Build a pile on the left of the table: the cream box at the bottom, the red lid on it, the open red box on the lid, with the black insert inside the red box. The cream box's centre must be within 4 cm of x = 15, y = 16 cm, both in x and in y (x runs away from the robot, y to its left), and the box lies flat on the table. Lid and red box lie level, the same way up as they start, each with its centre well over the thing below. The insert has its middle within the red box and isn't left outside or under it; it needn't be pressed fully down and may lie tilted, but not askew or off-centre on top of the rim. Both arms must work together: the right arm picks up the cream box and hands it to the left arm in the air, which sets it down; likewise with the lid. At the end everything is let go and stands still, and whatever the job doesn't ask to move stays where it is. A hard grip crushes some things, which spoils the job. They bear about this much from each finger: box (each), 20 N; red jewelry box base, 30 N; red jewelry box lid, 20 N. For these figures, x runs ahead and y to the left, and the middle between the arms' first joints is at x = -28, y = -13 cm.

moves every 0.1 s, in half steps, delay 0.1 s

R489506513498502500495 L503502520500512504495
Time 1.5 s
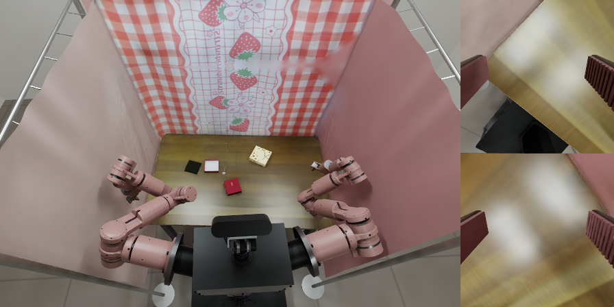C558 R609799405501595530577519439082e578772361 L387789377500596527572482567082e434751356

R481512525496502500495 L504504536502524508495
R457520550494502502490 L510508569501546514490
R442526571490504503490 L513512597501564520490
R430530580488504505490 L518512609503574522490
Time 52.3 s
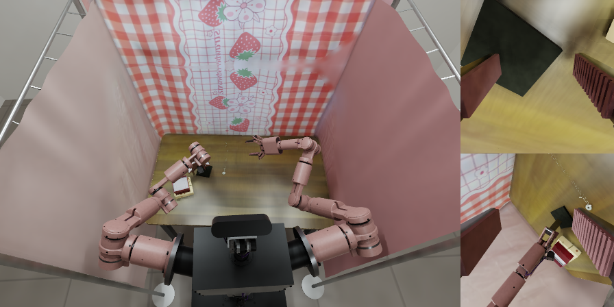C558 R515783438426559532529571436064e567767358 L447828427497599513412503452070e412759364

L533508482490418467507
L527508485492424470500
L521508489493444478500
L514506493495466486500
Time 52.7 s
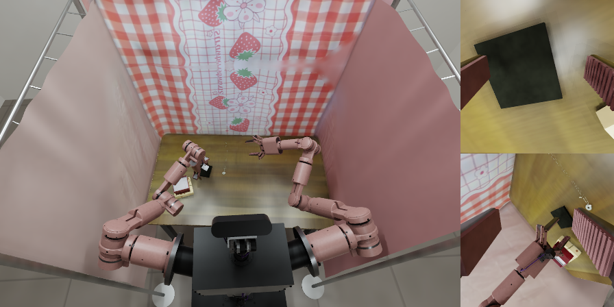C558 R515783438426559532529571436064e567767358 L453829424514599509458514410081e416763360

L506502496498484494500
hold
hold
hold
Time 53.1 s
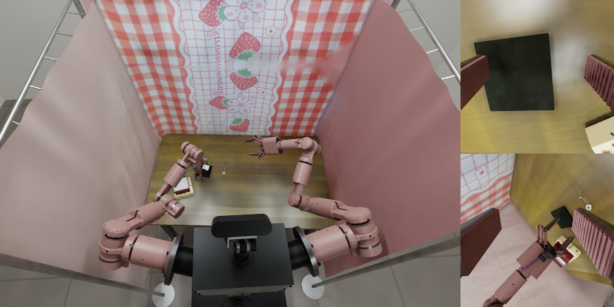C558 R515783438426559532529571436064e567767358 L455830424517598510469515406081e416765358

hold
L497498520508496502495
L496494540516492503495
L493490566528488505490
L487488587538482508490
L492492568530486506490
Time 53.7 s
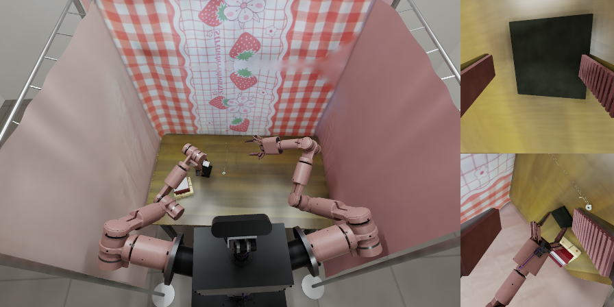C558 R515783438426559532529571436064e567767358 L453828435512595527477529407072e416766357

L496496544520492505490
L497498522510496503490
L500500502502500500490
L500500500500500500490
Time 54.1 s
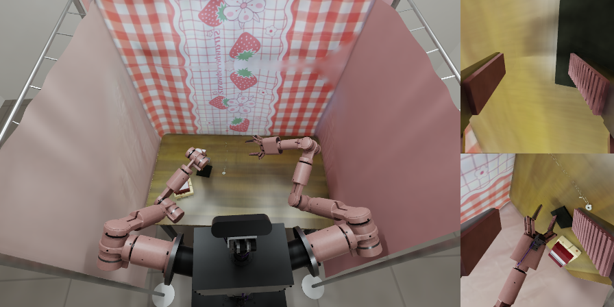C558 R515783438426559532529571436064e567767358 L452827444508591540481541411057e417768355

L500500500500500500490
L500500500500500500490
L500500500500500500490
L500500500500500500490
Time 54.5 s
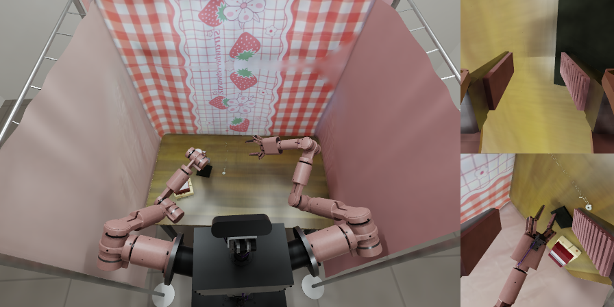C558 R515783438426559532529571436064e567767358 L452827444508591540481541411042e417769355

L500500500500500500490
L500500500500500500490
L500500500500500500490
L500500500500500500490
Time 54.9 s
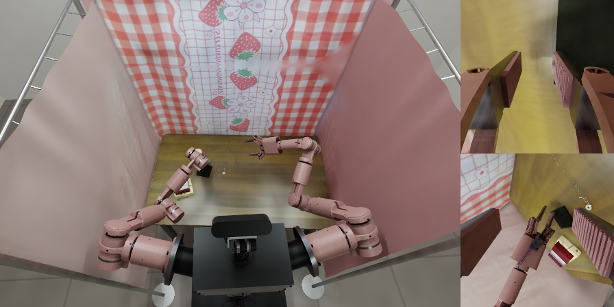C558 R515783438426559532529571436064e567767358 L452827444508591540481541411027e417769355

L500500500500500500490
L500500500500500500490
L500500500500500500491
L500500500500500500493
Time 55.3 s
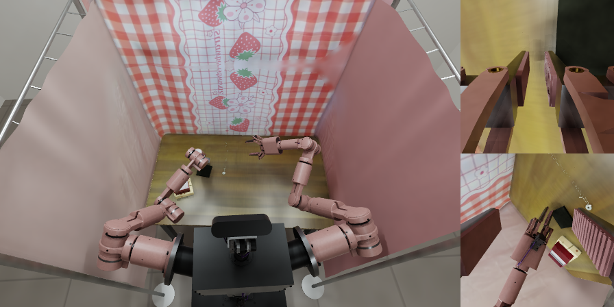C558 R515783438426559532529571436064e567767358 L452827444508591540481541411012e417769355

L500500500500500500495
L500500500500500500495
hold
hold
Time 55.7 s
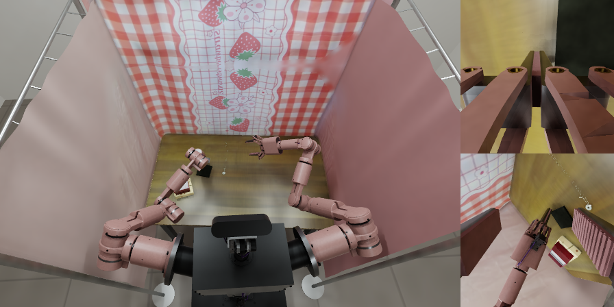C558 R515783438426559532529571436064e567767358 L452827444508591540481541411000e417769355

hold
L500510500
L500520498
L500522494
L500520494
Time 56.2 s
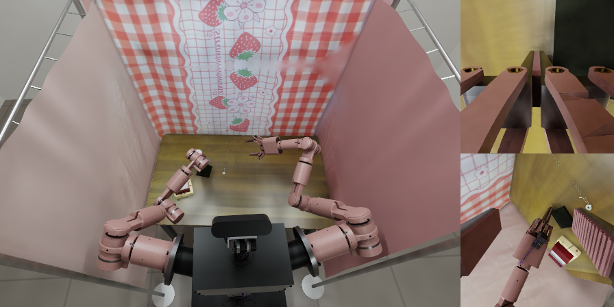C558 R515783438426559532529571436064e567767358 L452829444508591540481541411000e416770354

L499510482
L500502470
L502502470
L499502472
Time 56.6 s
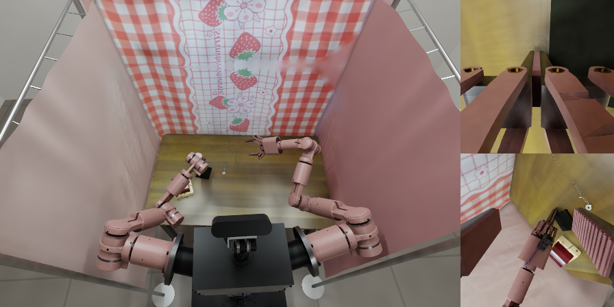C558 R515783438426559532529571436064e567767358 L452831440508591540481541411000e416773351

L501492488
L502484502
L502480506
L502478508
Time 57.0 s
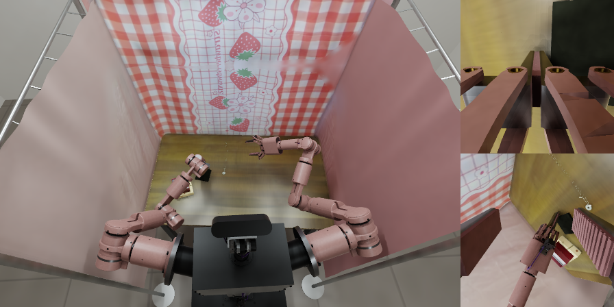C558 R515783438426559532529571436064e567767358 L452830437508591540481541411000e416774350

L507490490490502493540
L511502475483504489540e489486517
L516506457471506480540e485480523
L521510439459510474540
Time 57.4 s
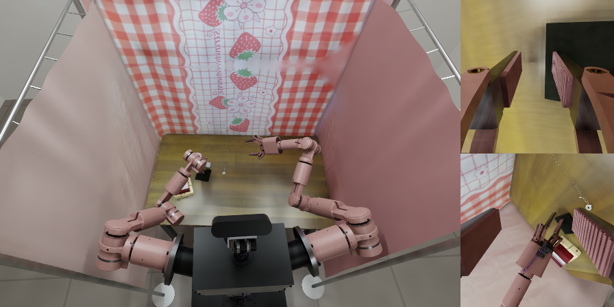C558 R515783438426559532529571436064e567767358 L455828433516594530481532407036e416771353

L518506455469506478539
L512502471479504487525
L505500484488502493509
hold
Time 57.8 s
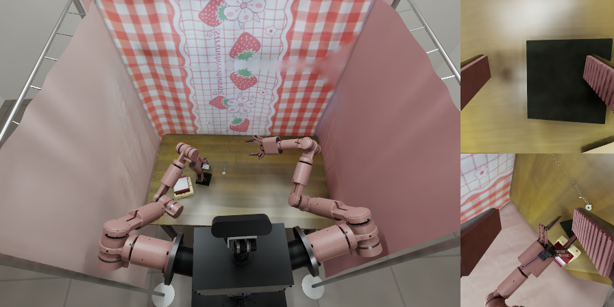C558 R515783438426559532529571436064e567767358 L458830423529595507480514403080e414767357

hold
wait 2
L497502486502500508500
L491502472503500516500
L494504466505498516500
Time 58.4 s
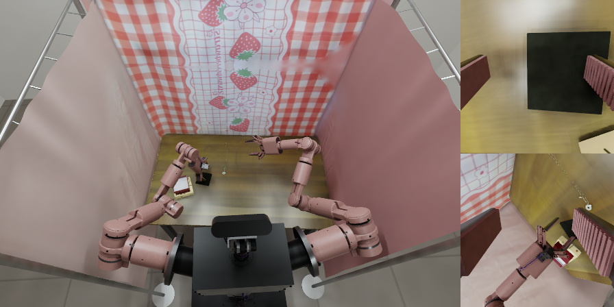C558 R515783438426559532529571436064e567767358 L456829422525596509480514403081e415767357

L494504466505498516500
L497504478502500508500
L500502494
hold
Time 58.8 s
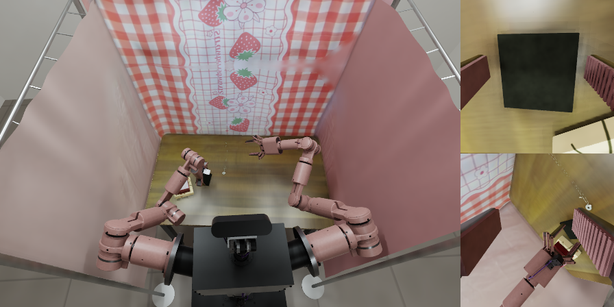C558 R515783438426559532529571436064e567767358 L456830416516598511479515403081e417771352

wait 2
L504508496
L504516494
L502518496
L502518498
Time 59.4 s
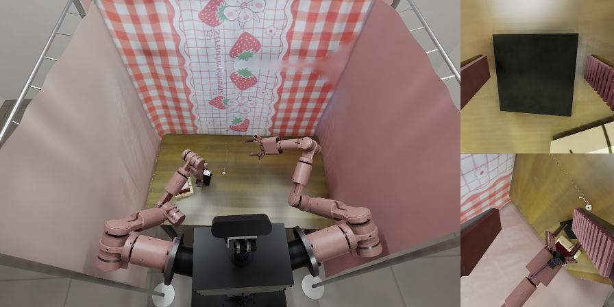C558 R515783438426559532529571436064e567767358 L456832416517598511479515403081e417772351

L502510504
L501502510
L502502508494500502500
L500504502490500503500
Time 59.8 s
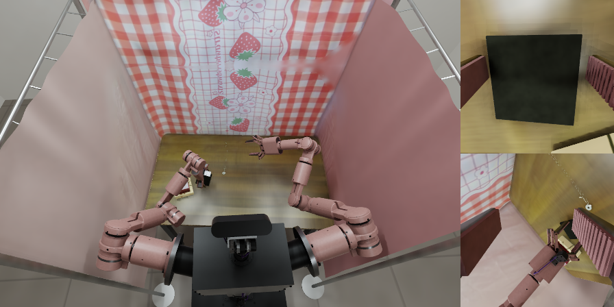C558 R515783438426559532529571436064e567767358 L456835416516598510479513403083e417771352

L500502502490500501500
L500504500488500501500
L500502502488500503500
L500502502490500503500
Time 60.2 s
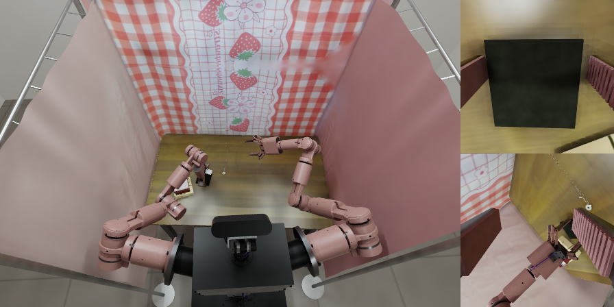C558 R515783438426559532529571436064e567767358 L457836416514599501479504402082e419765357

hold
hold
hold
hold
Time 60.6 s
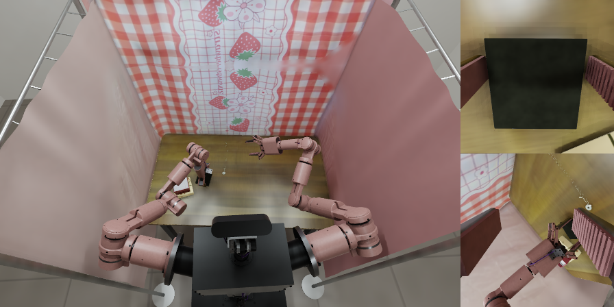C558 R515783438426559532529571436064e567767358 L457836416513599497479500402082e420761360

hold
L500500498498504500500
L500500498500504500495
L498498500500500500495
L500500498498500500490
L502500500500500500490
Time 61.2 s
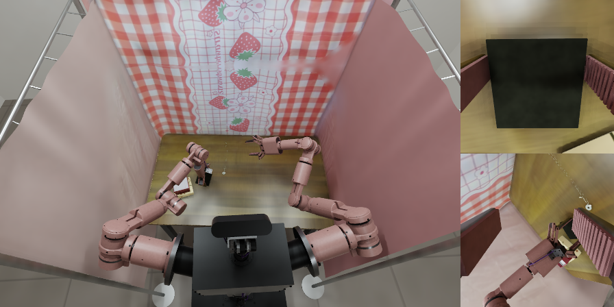C558 R515783438426559532529571436064e567767358 L457836416514599497477501403077e419761360

L500500498500502500490
L498500498500502500491
L500500500500500500492
L500500500500500500495
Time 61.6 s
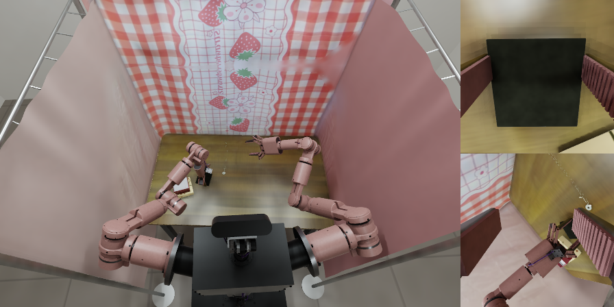C558 R515783438426559532529571436064e567767358 L457835416514599498477501403074e419760360

L500500500500500500505
L500486498
L500468498
L502438500500496498500
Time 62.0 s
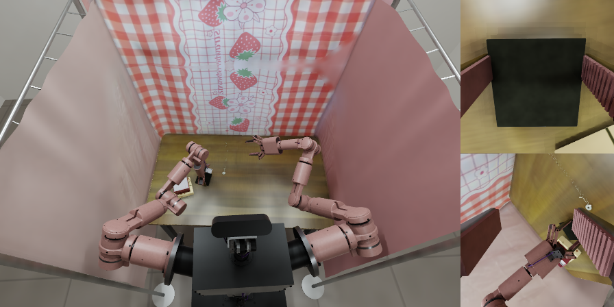C558 R515783438426559532529571436064e567767358 L457834416513599497477500403074e419760360

L502414502502494496500
L502396504504492494500
L502386502506488492500
L467416486513472483500
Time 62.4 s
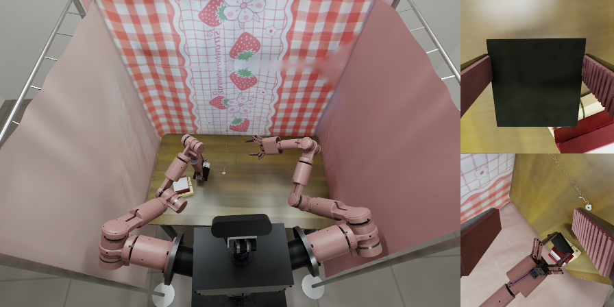C558 R515783438426559532529571436064e567767358 L456815416516599499483502401074e420760360

L433450470517458473500
L422494460515456473500
L420516462515458475500
L442520469509470482507
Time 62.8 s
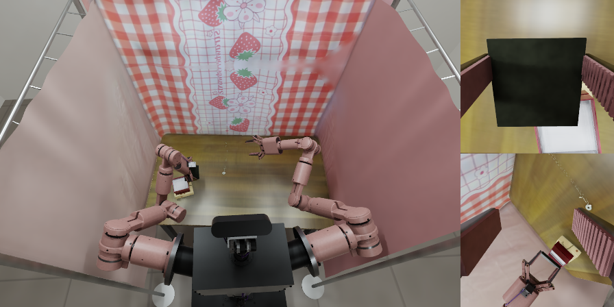C558 R515783438426559532529571436064e567767358 L442805410531593520514516402074e417772351

L463514478505482488500
L483506489502492494500
L496504496
hold
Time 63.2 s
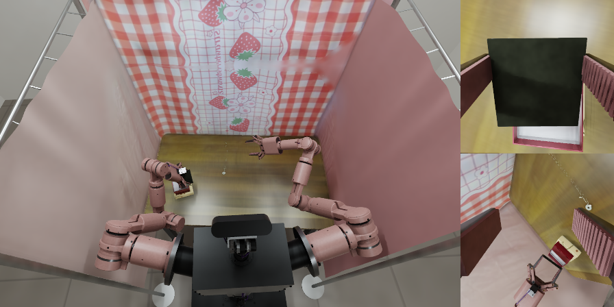C558 R515783438426559532529571436064e567767358 L435807406535590527528517406074e415780342

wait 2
L488504495
L476510491502502500500
L473514489
L471518486500502500500
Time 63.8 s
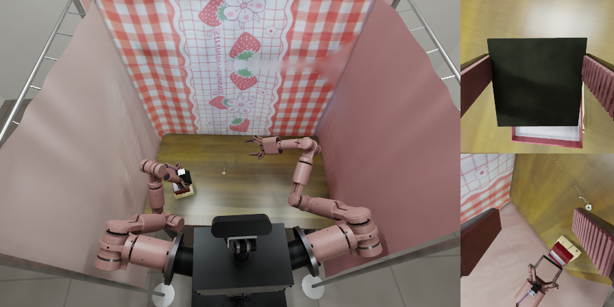C558 R515783438426559532529571436064e567767358 L433808405536589527527518405074e413781341

L480520491
L492522496
L498512494
L499504490e488504495
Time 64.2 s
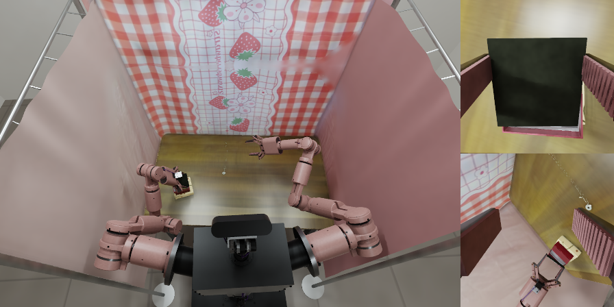C558 R515783438426559532529571436064e567767358 L429812403536589527526518405074e411783338

L499502490498502500500e488504497
L497502490
L498502496494500498500
L496506498488500495500
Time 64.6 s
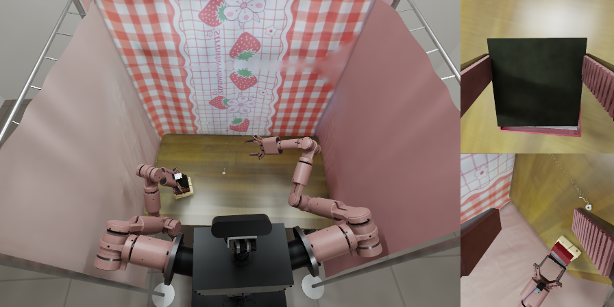C558 R515783438426559532529571436064e567767358 L429813401537590525525516405074e409784338

L496504500488500495500
L496504502488498497500
L496504502486498497500
L496504502486500497500
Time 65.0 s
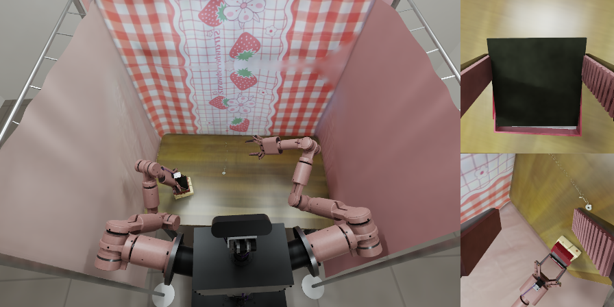C558 R515783438426559532529571436064e567767358 L429815400539591516526506404074e408782341

L494502500494500498500
L494500500
hold
Le488502501
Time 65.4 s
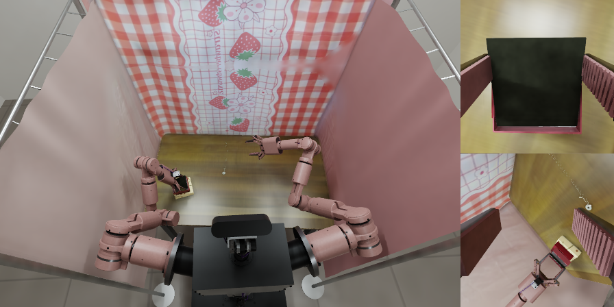C558 R515783438426559532529571436064e567767358 L428815401541591512526501404074e407780344

Le490502501
hold
hold
hold
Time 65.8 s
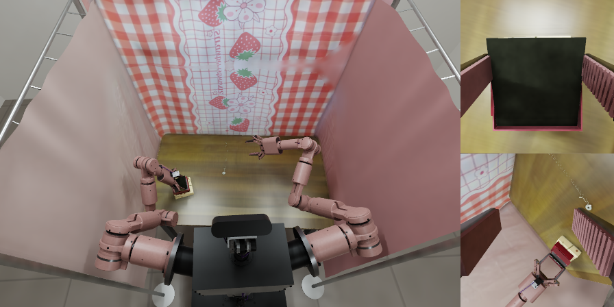C558 R515783438426559532529571436064e567767358 L427815400540591512526501403074e406780344

hold
L500500500500500500514
L500500500500500500508
L500500500500500500506
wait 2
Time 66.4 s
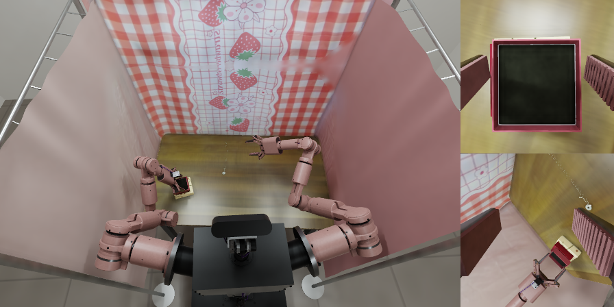C558 R515783438426559532529571436064e567767358 L427815400541591512526501403080e406780344

hold
hold
L500484500
L500468500
L503448514506500498500
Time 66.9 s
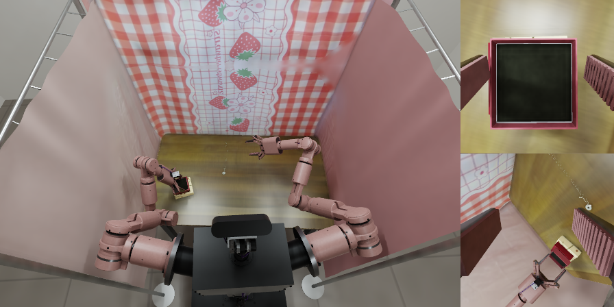C558 R515783438426559532529571436064e567767358 L427813400540591511526500403080e406780345

L507432528512500497500
L507444526512500497500
L507462520510500497500
L503482510
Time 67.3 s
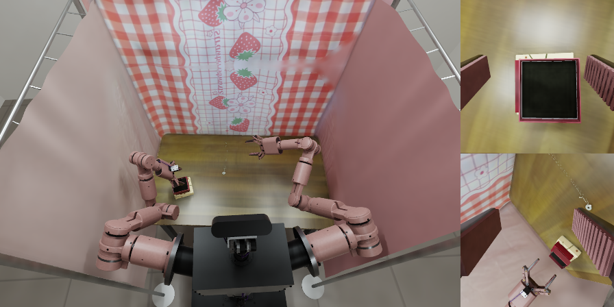C558 R515783438426559532529571436064e567767358 L429801405542589518526507404080e407775350

L500496502e488500501
Le488502501
hold
hold
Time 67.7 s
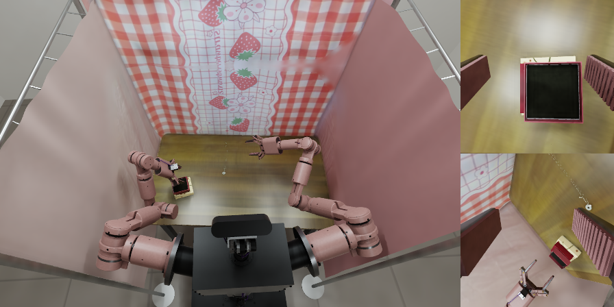C558 R515783438426559532529571436064e567767358 L429800405543588519526508404080e406775351

hold
hold
hold
hold
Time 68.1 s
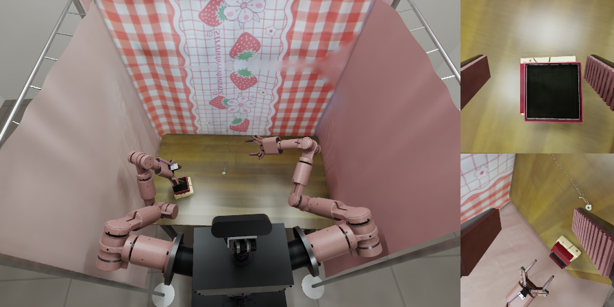C558 R515783438426559532529571436064e567767358 L429800405543588519526508404080e406775351

hold
hold
hold
hold
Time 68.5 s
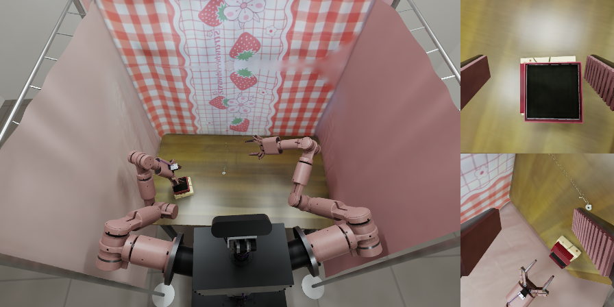C558 R515783438426559532529571436064e567767358 L429800405543588519526508404080e406775351

hold
hold
hold
hold
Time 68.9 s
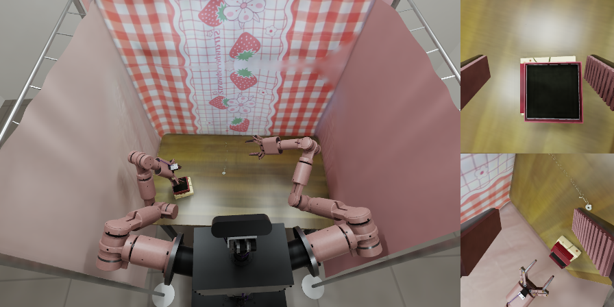C558 R515783438426559532529571436064e567767358 L429800405543588519526508404080e406775351

done
